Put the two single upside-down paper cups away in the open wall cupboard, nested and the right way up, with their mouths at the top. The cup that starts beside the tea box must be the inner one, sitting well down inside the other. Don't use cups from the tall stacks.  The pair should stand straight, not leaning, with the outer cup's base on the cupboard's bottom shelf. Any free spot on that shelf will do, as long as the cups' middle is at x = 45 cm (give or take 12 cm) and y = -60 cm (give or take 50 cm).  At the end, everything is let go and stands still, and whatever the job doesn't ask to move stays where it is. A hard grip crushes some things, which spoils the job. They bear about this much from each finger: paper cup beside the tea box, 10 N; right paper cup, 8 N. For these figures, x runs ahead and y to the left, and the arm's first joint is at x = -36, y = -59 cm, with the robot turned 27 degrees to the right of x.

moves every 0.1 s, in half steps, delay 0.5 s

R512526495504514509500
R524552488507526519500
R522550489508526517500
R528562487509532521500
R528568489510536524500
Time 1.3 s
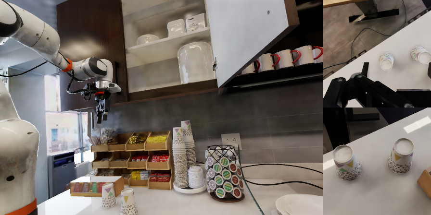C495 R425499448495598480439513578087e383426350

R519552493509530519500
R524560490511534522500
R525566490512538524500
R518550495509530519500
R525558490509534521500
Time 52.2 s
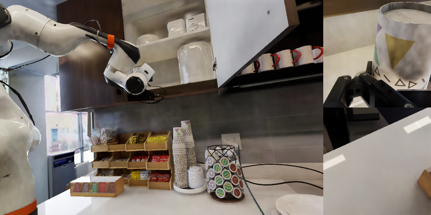C495 R477436475498466594400495496078e381426354

R508500508501494490500
R508500508501494490500
R508500508501494490500
R510500507500494492500
R509502507502496494500
R507502504
hold
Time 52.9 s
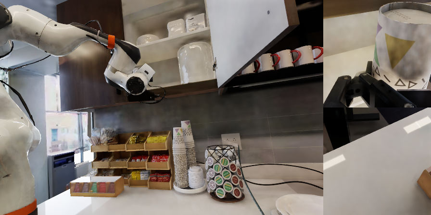C495 R477437475497466594400496496078e381426354

hold
R498496499
R499496498
hold
hold
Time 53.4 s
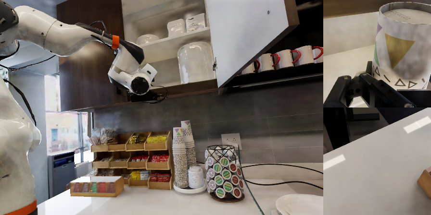C495 R479437476494466594400499493078e384425355

hold
hold
R498462508500506500500
R498422516498512499500
R499396539498516501500
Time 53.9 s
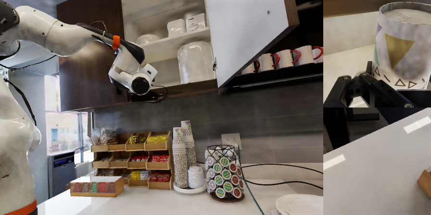C495 R479437476494466594400500493078e385425356

R502384561497522503500
R505412580498522506500
R510444592500520508500
R517474588501518511500
R528494593501518511500
R537504598502518509500
R536508595500518506500
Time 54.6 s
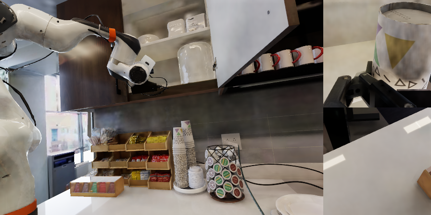C495 R479424482498467594400504499078e383426356

R535508599500514506500
R533508598500512506500
R531506592500510506500
R526516580500508506500
R522524564500508506500
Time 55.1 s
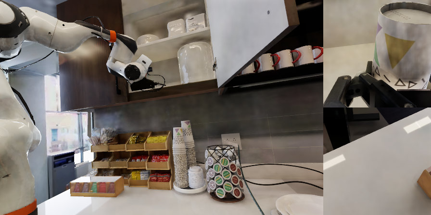C495 R480418497506467594400502508078e387425360

R519528553500508506500
R512524539500506506500
R507524529500506506500
R503522519498506506500
R500524516498506506500
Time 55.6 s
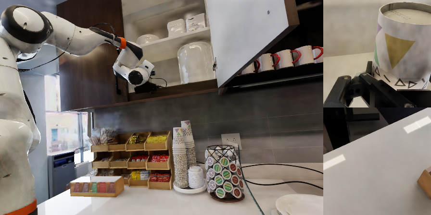C495 R484420511509467594401503511078e398425367

R498522514498506506500
R497524512500506506500
R495526511500504506500
R493526509498504506500
R492522506498504506500
